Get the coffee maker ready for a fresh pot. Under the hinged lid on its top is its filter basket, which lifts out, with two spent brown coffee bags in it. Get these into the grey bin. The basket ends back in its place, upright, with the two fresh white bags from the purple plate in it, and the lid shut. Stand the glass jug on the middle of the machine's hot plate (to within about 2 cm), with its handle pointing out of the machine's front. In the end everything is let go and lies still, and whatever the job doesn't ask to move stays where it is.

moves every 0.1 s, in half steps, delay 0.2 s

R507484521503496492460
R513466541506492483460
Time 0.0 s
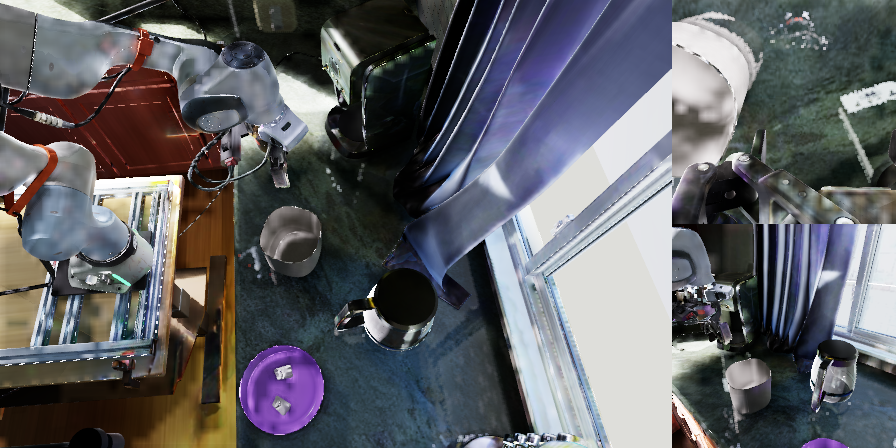C564 R470720390508600500490501600089e356612360

R519442574509484472460
R522420596511480463460
R521406609514476458469
R518402612516476456478
R518402609516476456488
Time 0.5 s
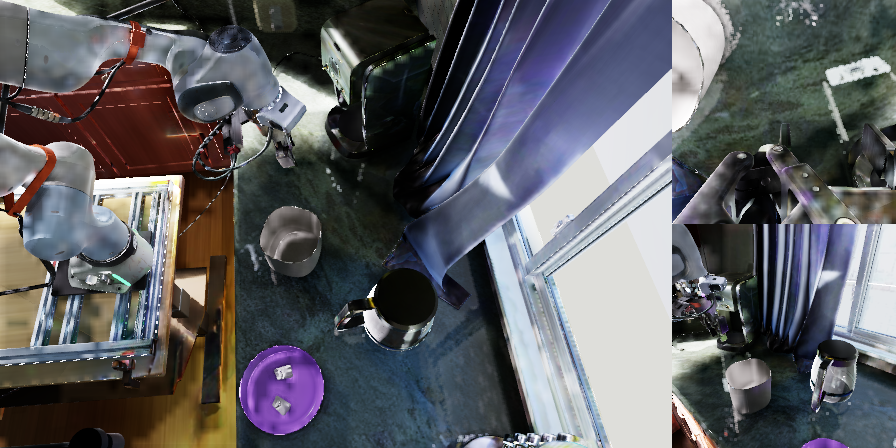C564 R475713400522598504484499599052e354612360

R516406605514476455500
R518410603514474455500
R518412603513474456500
R518414600513474456500
R518414600513476456500
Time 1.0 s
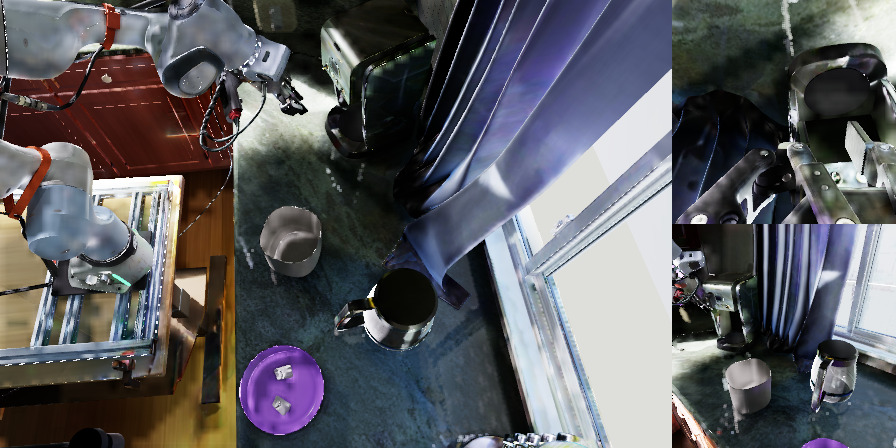C564 R481695422547586519468497595035e348613359

R518426586510478462500
R517438574507482468500
R513464547503486480500
R510482527500492489500
R510492513500496494500
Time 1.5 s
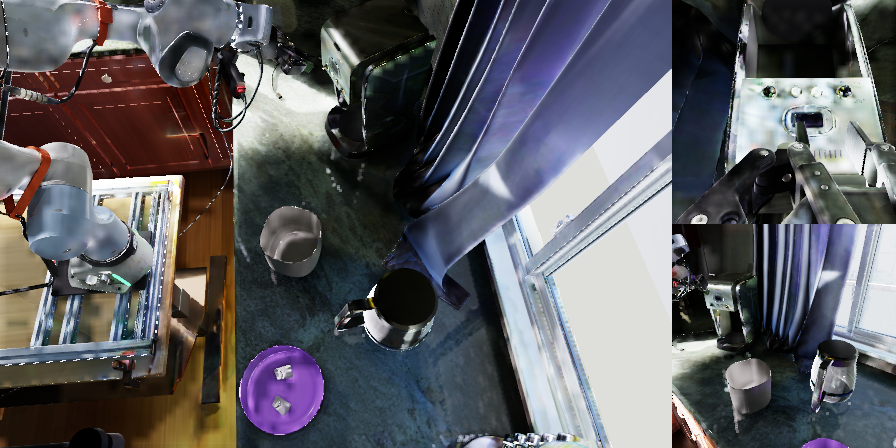C564 R484680439563570532456498590035e348613360

R508494509
R507494507
R507494507
R507496504
R506498503
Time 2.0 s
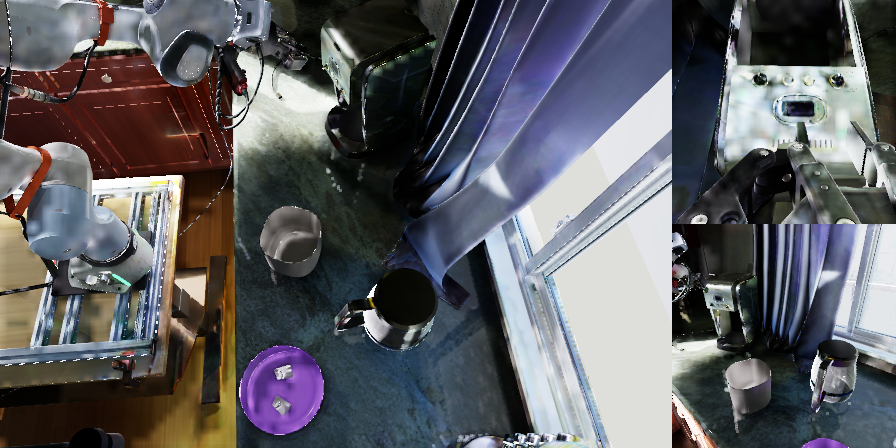C564 R485679441564569534455499589035e349613360

hold
hold
hold
hold
hold
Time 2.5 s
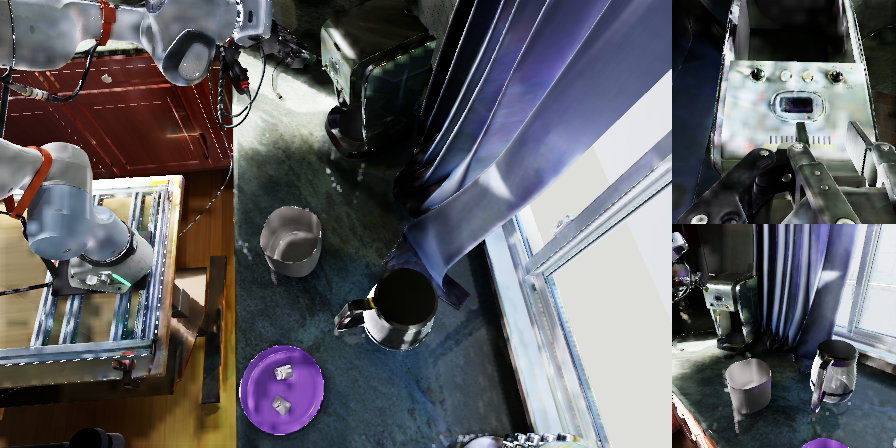C564 R486679442565568534454500589035e350613361

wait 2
R523498503500502497500
R540496506501504496500
R541498507501504496500
R545502512506506497500
R542502514506506497500
R540502514507506499500
R532500513506506500500
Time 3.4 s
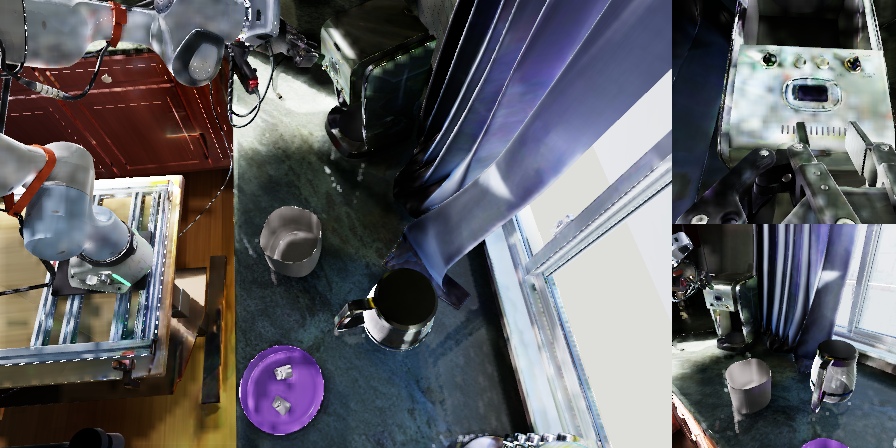C564 R492678442568566533454502589035e353613364

R524500510506504500500
R520498511504504501500
R517500511
R518500513
R513500510
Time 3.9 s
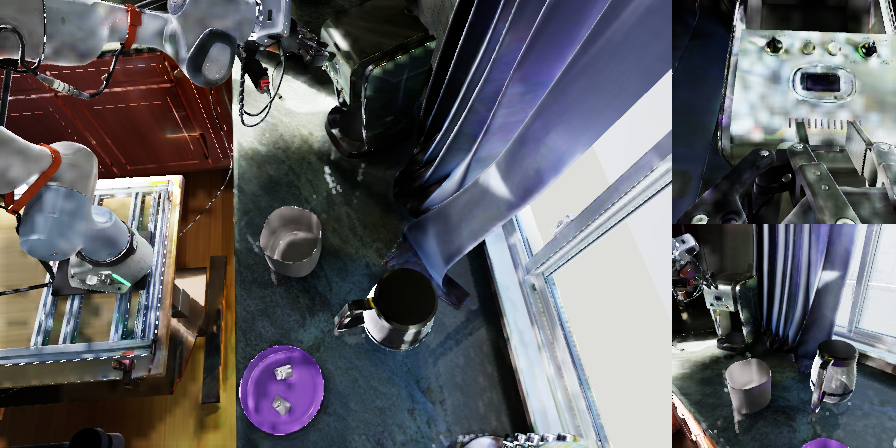C564 R497678443569565533456502590035e359612366

R511500509
R511500509
R507500507
R503502506
hold
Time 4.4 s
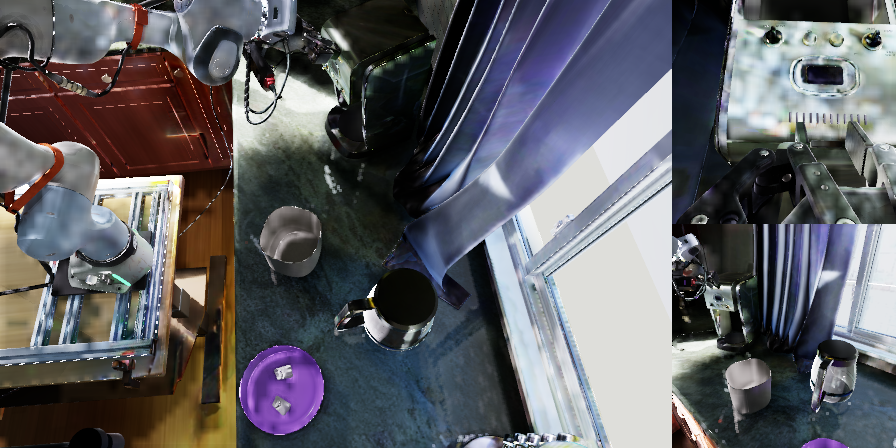C564 R500678445569564533456502590035e361612367

hold
hold
hold
hold
hold
hold
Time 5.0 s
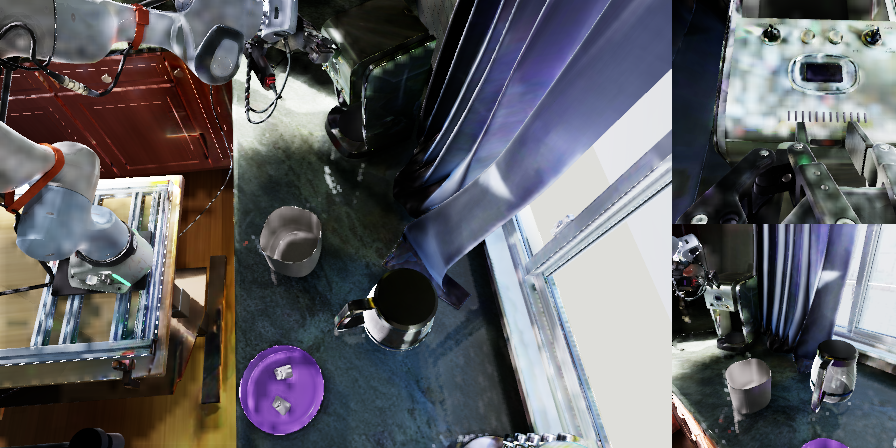C564 R500678445569564533456501590035e362612367

hold
hold
R500502500500500500465
R500502500500500500465
R501502499500500500469
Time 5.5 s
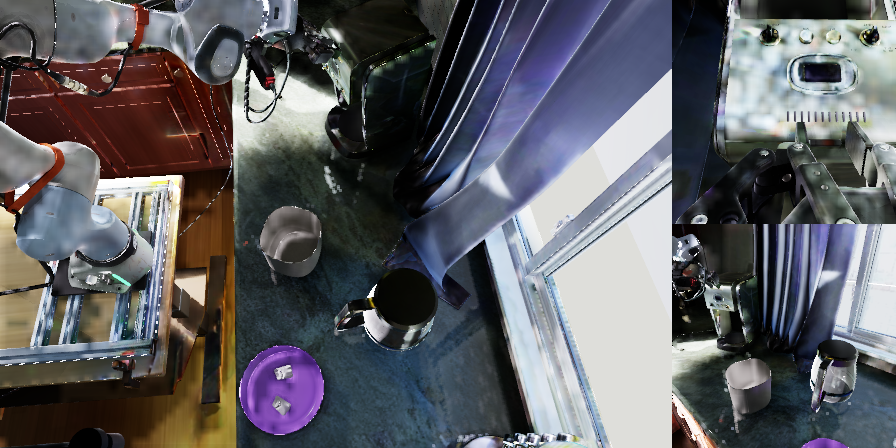C564 R500678445569564533457500590033e362612367

R501504499500500500476
R501504499500500500476
R501504499500500500476
R501504499
R501504499
R501504499
R501504499
R497484497
R494462497
R494430497
R494400497
R503368500
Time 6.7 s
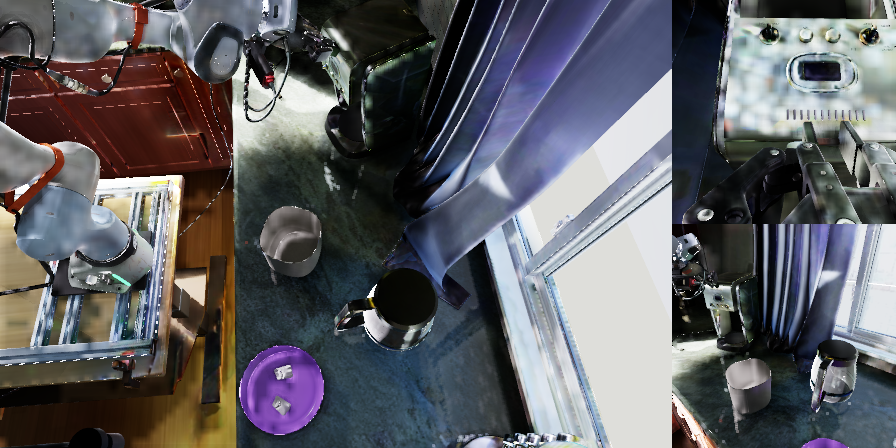C564 R499677445569565532457500590024e361612367

R510344504503498494490
R524334510504498493490
R535336516504496493490
R549350521503496494490
R562364529504494496490
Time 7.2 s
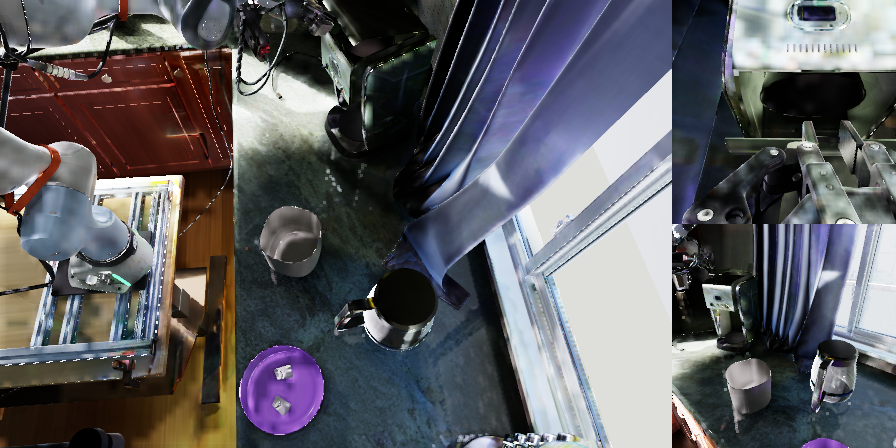C564 R500659446568567530459501591024e358612365

R573376534503494497490
R583382539501494496490
R596392543501494496490
R606400547501496496490
R607418549
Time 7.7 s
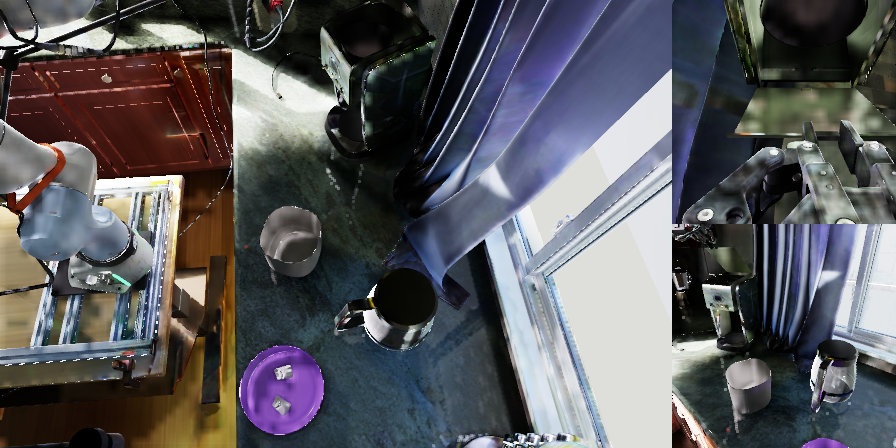C564 R509638450569566531459501591024e367613366

R602436546
R590452540
R573468531
R562478526
R552486521
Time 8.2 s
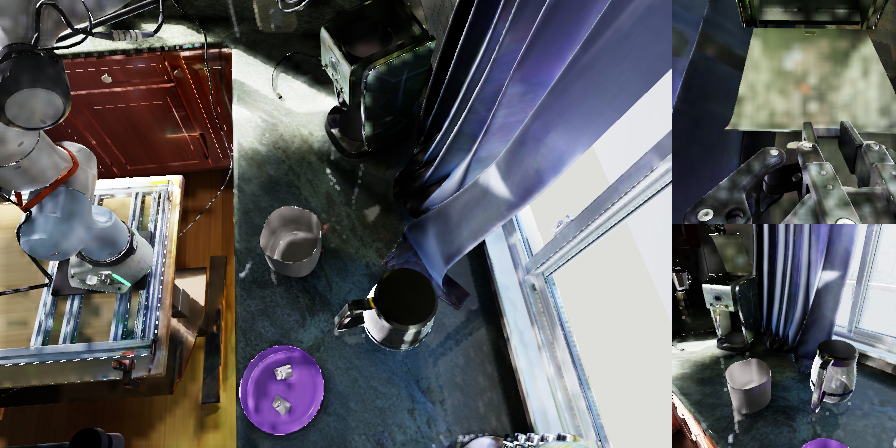C564 R524625457570565531458501591024e385616369

R547490519
R541494516
R537496511
R534498511
R532498510
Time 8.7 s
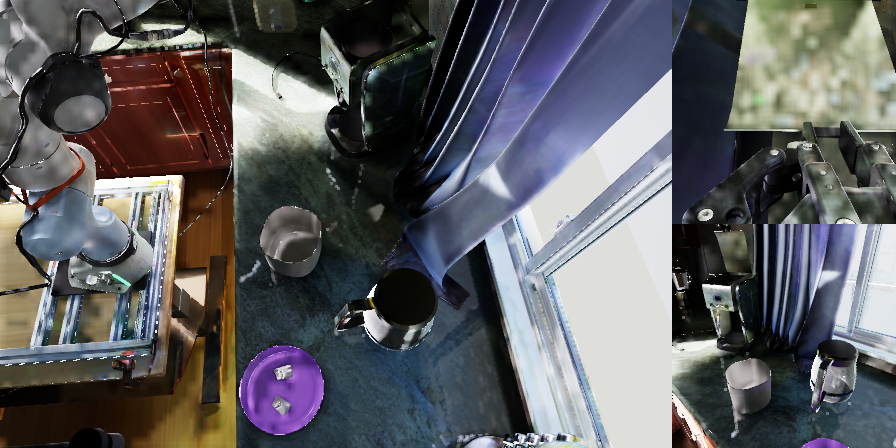C564 R531622460569565532458500591024e395620371

R530500510
R527500507
R521502504
R516504501
R511504500
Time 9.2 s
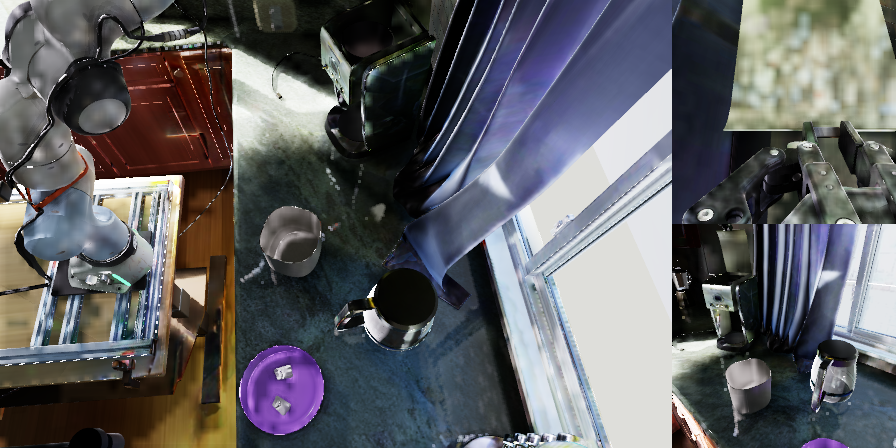C564 R534621462569564533458499591024e400623373

R507506499
R506506497
R506506497
R503506497
R501506496
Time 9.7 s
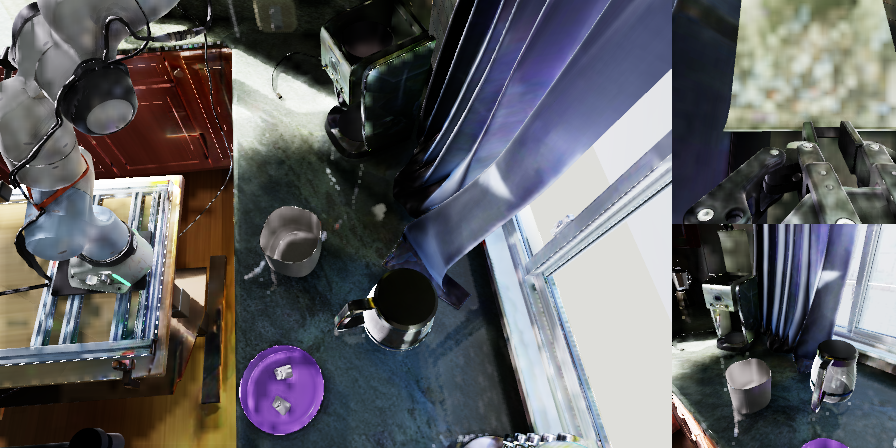C564 R536621463569564533458499591024e402624374

R501506496
R500506494
R500506494
R500506494
R500506494
R500506494499500501514
R500506494499500501513
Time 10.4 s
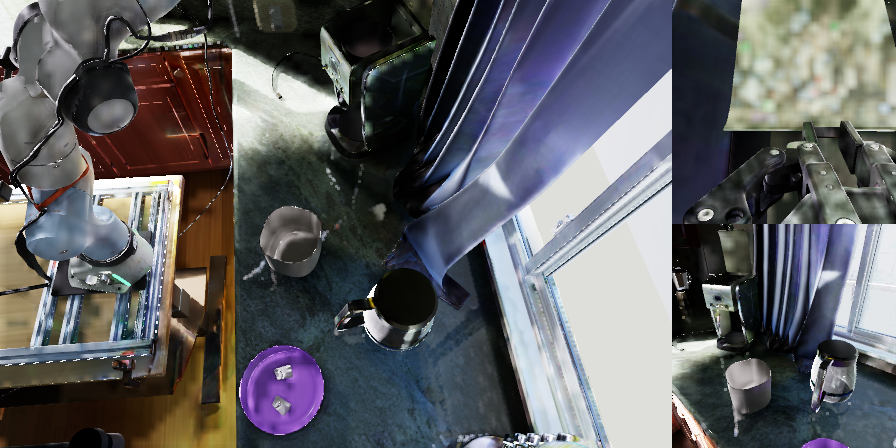C564 R536621463570564533458500591024e402624374

R500506494499500501513
R497502500500498500506
R494502506
R494502506
R494502506
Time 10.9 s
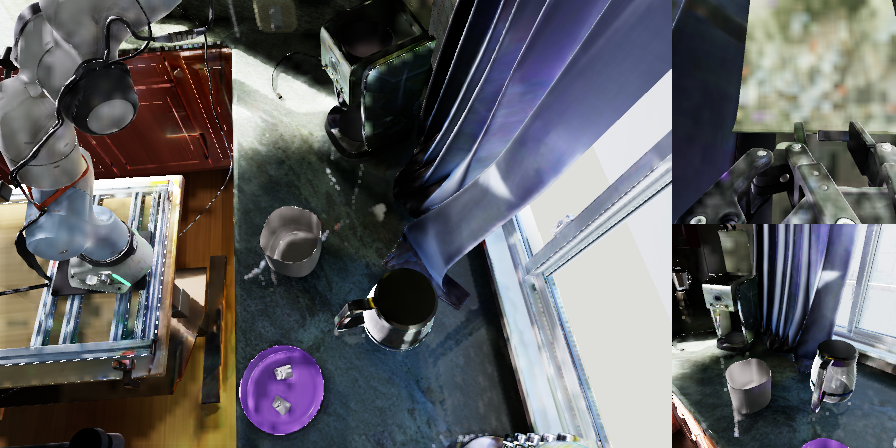C564 R537622462570564532458501591037e402625374

R494502506
R494502506
R494502506
R494502506
R476482498
R459462490
R434456473504508504500
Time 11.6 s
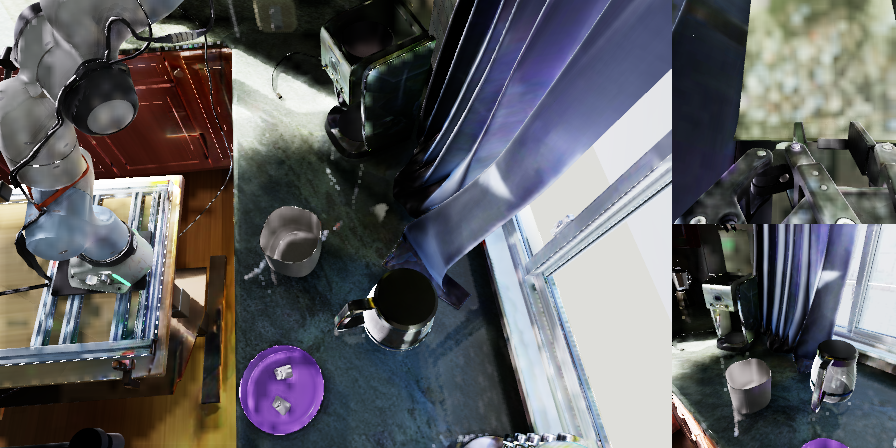C564 R537623462569565532458501591037e401624374

R413460460504516507500
R410470457503520508500
R410498454503526514500
R413524452504532516500
R420540450506534517500
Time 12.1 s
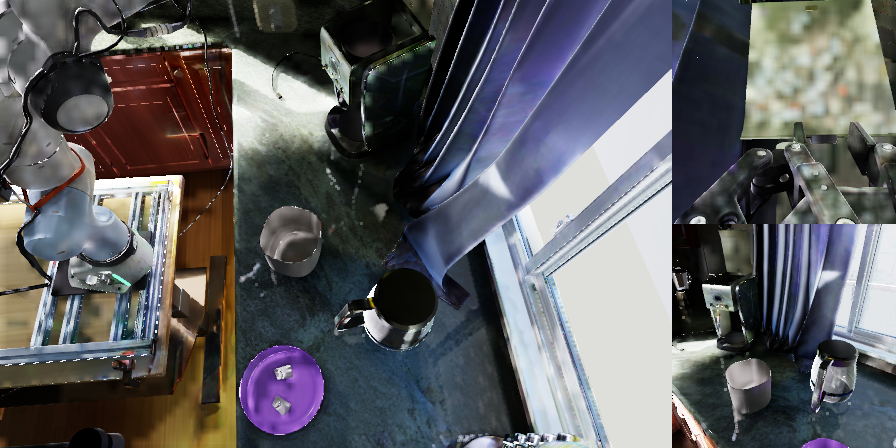C564 R528620458568567530462498592037e394620371

R428554450507536518486
R434560450507538518486
R441558452508536517489
R446562457507536516500
R452564460507538516500
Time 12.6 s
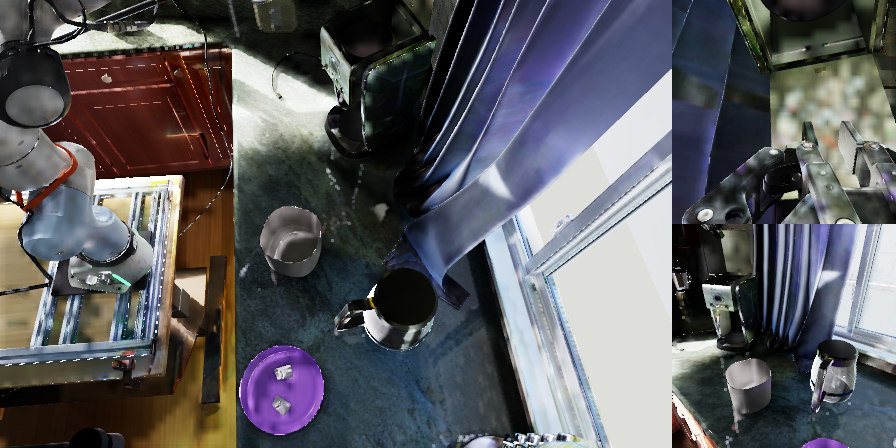C564 R517631451563575519480492598024e383616369

R456562464507536516500
R463562469507536516500
R468562470506538514500
R473558473506536514500
R480556477506536511500
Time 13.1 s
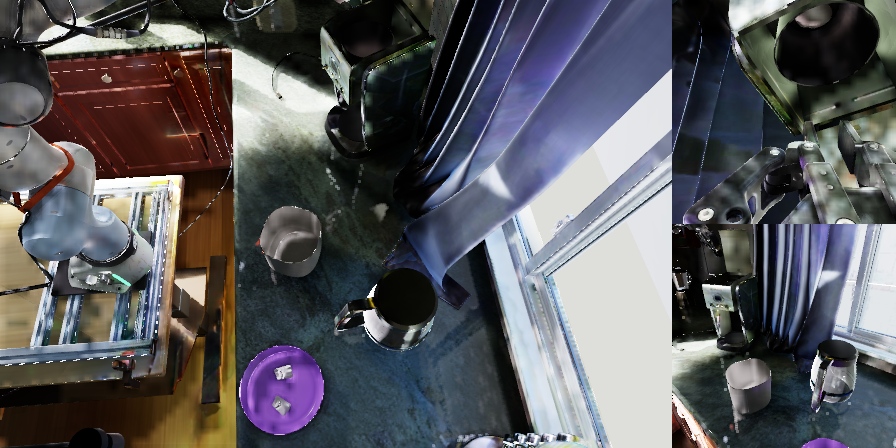C564 R510649446555583509502488599023e379614368

R489550483504532510500
R496542487504530507500
R501532493503526506500
R504514499503518503500
R508506503503514500500
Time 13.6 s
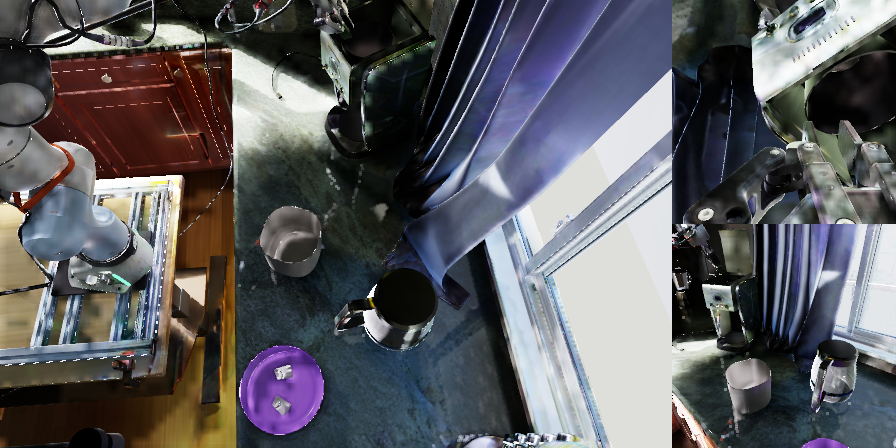C564 R507664441547588501522487597023e379615368

R511500506503512500500
R513498504501512499500
R514496506501510499500
R514496506501510499500
R514494506501510499500
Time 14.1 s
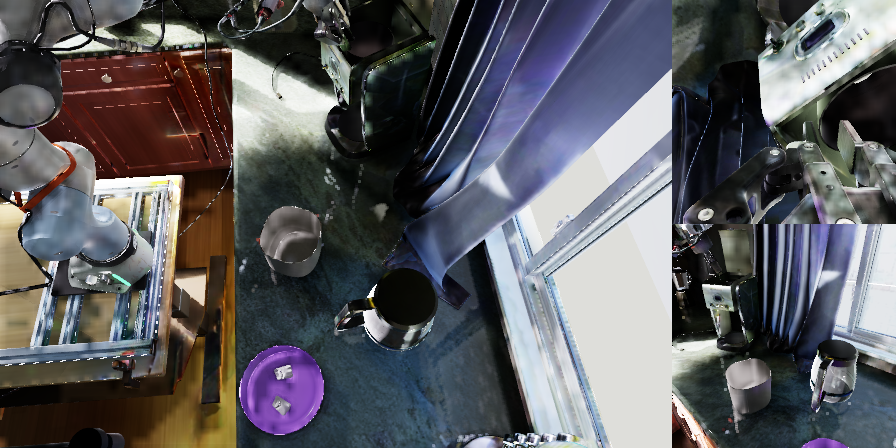C564 R507670440544590499529487595023e382615369

R514492506500508497500
R514488509500508497500
R511482509501506496500
R510476510501506496500
R510474510501504496500
